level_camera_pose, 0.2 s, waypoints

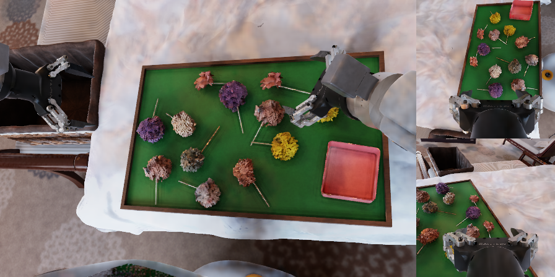R -19 653 314, -50 69 52, 57 -19 80, 101. L -415 599 302, 37 92 13, 5 12 -99, 101. Camera 914, -27 91 31, 96 28 0
R495663328450569552557481580101 L396650326537592513505512401101

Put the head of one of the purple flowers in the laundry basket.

R468667322442575531539493592101 L396650326538592513504512401101
